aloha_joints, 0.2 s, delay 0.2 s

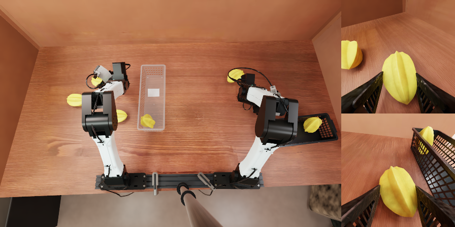R joints -8 122 68 -28 60 76, 348 -448 41, -6 -87 -50, -100 2 8, 66. L joints 2 131 79 -3 -49 -42, 491 396 37, 35 77 -53, 89 -45 -7, 62. Camera 30 25 896, 31 1 -95, -1 -100 -2
[0.030, 2.279, 1.377, -0.059, -0.855, -0.733, 0.68, -0.134, 2.124, 1.183, -0.494, 1.054, 1.318, 0.72]

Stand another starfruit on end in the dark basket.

[-0.048, 2.100, 1.693, -0.746, -0.571, -1.136, 0.59, -0.249, 1.723, 1.134, -0.578, 0.890, 0.651, 0.65]
